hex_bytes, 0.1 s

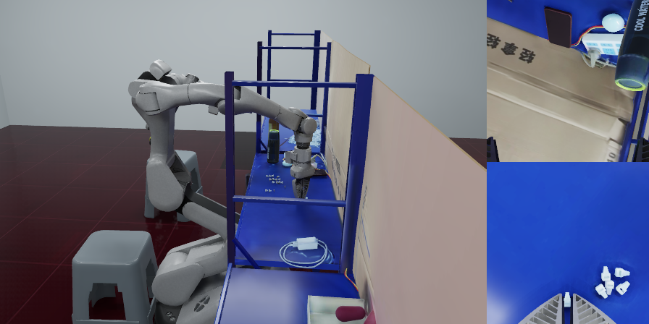R 244 783 1672, 0 100 0, 85 0 53, 6. L 39 493 2111, 92 38 -9, -4 32 95, 119. Camera 798, 0 34 94, 100 0 0

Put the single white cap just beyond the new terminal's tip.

8038047DE800800800F7280080080080080080001E
